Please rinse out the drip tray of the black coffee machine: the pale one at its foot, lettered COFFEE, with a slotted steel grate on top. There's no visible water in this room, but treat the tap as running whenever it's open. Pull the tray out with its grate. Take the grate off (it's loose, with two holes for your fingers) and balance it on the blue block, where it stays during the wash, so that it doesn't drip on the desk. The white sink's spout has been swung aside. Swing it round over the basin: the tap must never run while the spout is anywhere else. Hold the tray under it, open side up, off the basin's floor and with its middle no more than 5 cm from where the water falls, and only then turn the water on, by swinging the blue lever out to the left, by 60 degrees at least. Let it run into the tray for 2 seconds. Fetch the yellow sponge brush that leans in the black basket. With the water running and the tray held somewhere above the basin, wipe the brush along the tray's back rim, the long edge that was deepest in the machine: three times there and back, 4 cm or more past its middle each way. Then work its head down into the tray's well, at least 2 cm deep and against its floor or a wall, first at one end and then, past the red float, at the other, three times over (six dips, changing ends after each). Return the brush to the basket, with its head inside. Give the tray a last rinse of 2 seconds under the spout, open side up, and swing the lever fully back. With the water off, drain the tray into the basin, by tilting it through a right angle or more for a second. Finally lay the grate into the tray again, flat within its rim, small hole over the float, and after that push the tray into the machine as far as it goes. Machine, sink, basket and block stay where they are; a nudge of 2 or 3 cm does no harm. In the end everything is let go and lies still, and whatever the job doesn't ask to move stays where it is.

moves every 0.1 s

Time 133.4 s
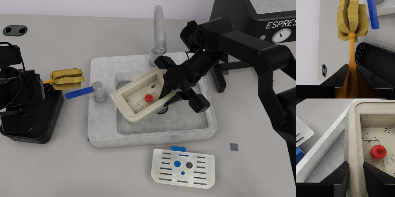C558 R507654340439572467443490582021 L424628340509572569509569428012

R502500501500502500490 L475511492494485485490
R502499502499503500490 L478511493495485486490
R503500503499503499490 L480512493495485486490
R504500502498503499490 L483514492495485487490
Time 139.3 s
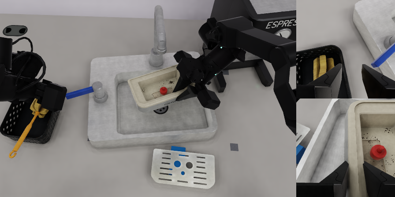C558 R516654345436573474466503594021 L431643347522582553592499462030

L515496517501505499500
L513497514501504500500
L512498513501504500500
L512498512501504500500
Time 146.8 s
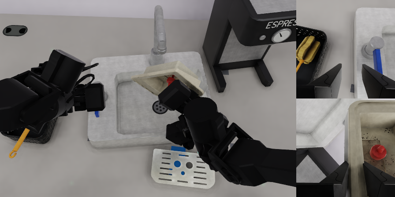C558 R521631338485534593429431514021 L449637336495580560600500507030

hold
hold
hold
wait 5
R501501500498500501490
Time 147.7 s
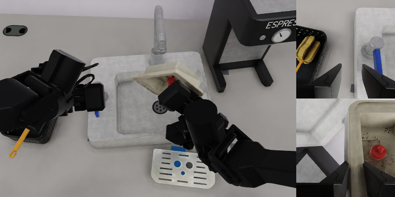C558 R521631338486533593428431513021 L449637336495580560600500507030

R502502499496500502490
R503501499492500504490
R503502499489501506490
R505503499485502509490
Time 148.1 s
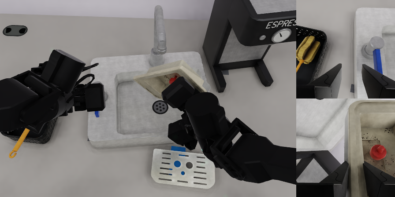C558 R523632337485543589433429523021 L449637336495580560600500507030

R506504497483502510490
R506503497482501510490
R506503497481501510490
R508505497481502510490
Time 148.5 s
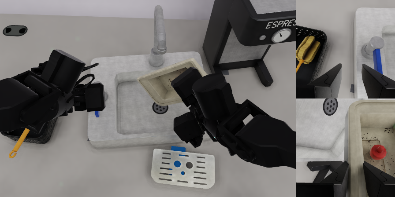C558 R525634336480562576444429543021 L449637336495580560600500507030

R510504497482502510490
R513506497482501510490
R516506498482502510490
R518507497481502510490
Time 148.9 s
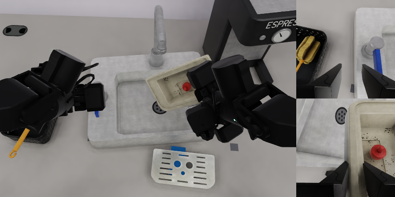C558 R531637334473575560456435562021 L449637336495580560600500507030

R519507496481502510490
R520508497481501510490
R521508497482501510490
R526507497482502510490
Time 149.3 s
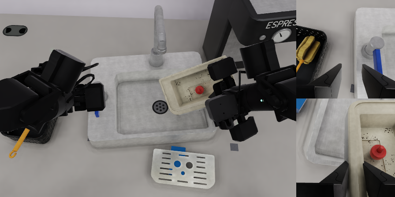C558 R540639333463583541467447578021 L449637336495580560600500507030

R531508497481502510490
R534507498483502509490
R535507499485501508490
R530506499488501507490
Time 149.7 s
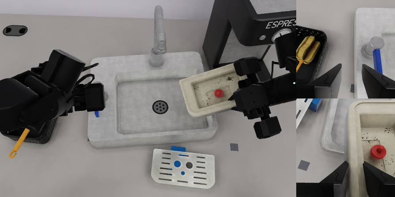C558 R553642332453585523475462589021 L449637336495580560600500507030

R530505499488501507490
R533505500488501507490
R532505500488501507490
R532508499488501507490
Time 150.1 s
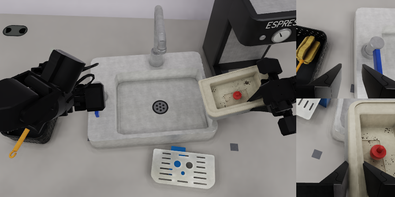C558 R565644332445583511480474594021 L449637336495580560600500507030

R533509499487501507490
R532509499488501506490
R530512500489501506490
R529516499488501507490
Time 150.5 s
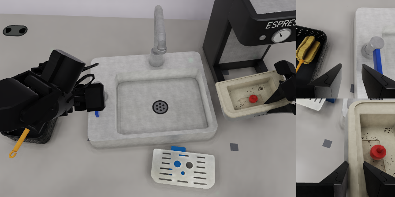C558 R578649332438578499483488598021 L449637336495580560600500507030

R528518499488501507490
R524522500490501505490
R520526500492501504490
R516524500494501504490
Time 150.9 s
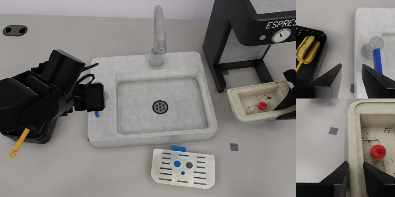C558 R587659332432573490485499599021 L449637336495580560600500507030

R510521499496501503490
R505518499
R502516499
R502513500499500501490
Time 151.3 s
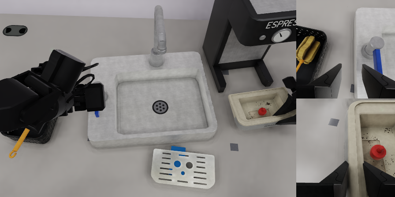C558 R589666331431571489485501599021 L449637336495580560600500507030

R501508500
R501506500
R500506499
R500506500
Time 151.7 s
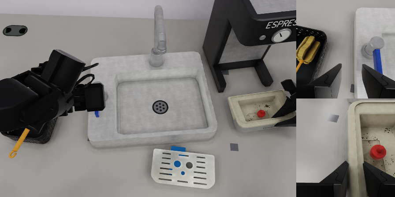C558 R590669331431571489485501599021 L449637336495580560600500507030

R499506499
R500505499
R500503499
R499502500
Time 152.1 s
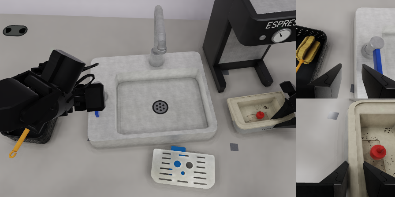C558 R590671331431571489485501599021 L449637336495580560600500507030

R499503500
R500502499
hold
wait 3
R500500500499500500520
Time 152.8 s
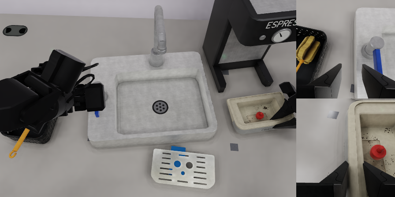C558 R590672331430571488485501599021 L449637336495580560600500507030

R500500500499500500520
R500500500500500500518
hold
hold
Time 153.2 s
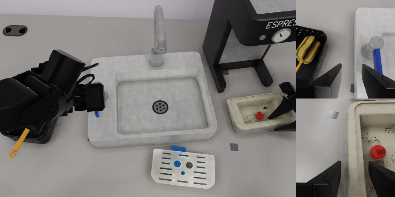C558 R590672331430571488485502599040 L449637336495580560600500507030

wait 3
R500499500
R502493500
R503489501
R503482501500501500500
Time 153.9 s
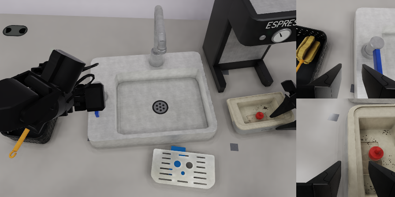C558 R590669331430571488485502599040 L449637336495580560600500507030

R502478499500503499500
R497479497499507498500
R492482494499511497500
R484489490498516497500
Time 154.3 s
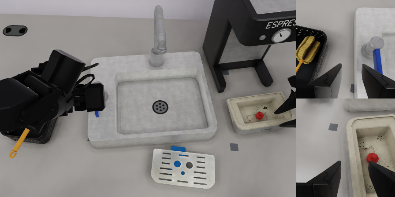C558 R588661330432573495496503600040 L449637336495580560600500507030

R479493489499519496500
R477496488498520495500
R478495488498520495500
R477494487498520495500
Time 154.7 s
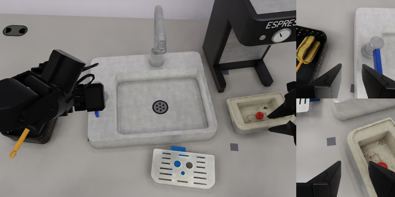C558 R580658325438578511524505597040 L449637336495580560600500507030

R477496487499521495500
R477496487499521495500
R478495487498521495500
R479494488499521495500
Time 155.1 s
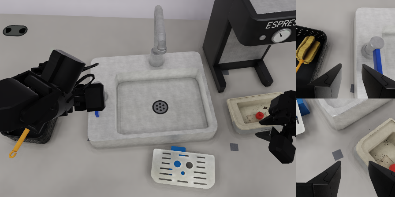C558 R571656320450583525551504586040 L449637336495580560600500507030

R479495488499521495500
R478497488498521495500
R478500486496521496500
R478501486496521497500
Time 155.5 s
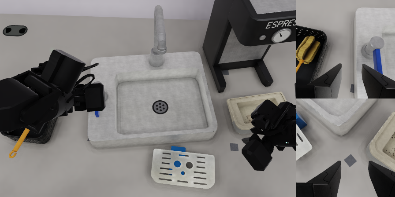C558 R562655315465587534573503568040 L449637336495580560600500507030

R479502487496521498500
R478504487495521499500
R478505486495521498500
R478504486495521498500
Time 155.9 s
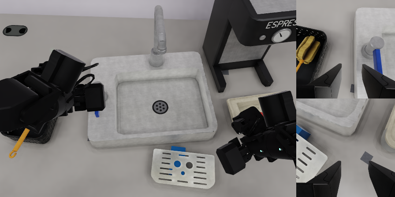C558 R553657309479591536589503545040 L449637336495580560600500507030

R479505486495521498500
R479504487496520498500
R478504487496521498500
R487502492497513499500
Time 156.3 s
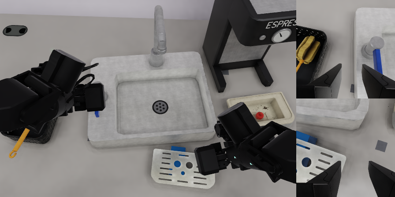C558 R545658304492593535598502519040 L449637336495580560600500507030

R489502493497511499500
R488503492497511498500
R485503491497512499500
R493502495498508499500
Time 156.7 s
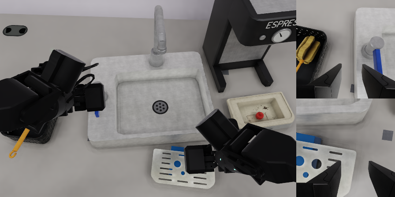C558 R541659302498595532600500504040 L449637336495580560600500507030

R494501496499506499500
R494502496498506499500
R493501496498507500500
R495501497499506500500
